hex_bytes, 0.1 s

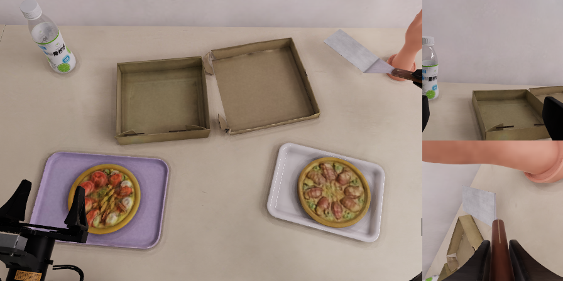R 482 745 496, -48 55 68, 45 82 -35, 15. L -290 638 191, 14 -5 99, 99 -8 -14, 100. Camera 874, -1 91 41, 100 1 0

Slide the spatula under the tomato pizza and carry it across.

800800800800800800FFF800800800800800800000
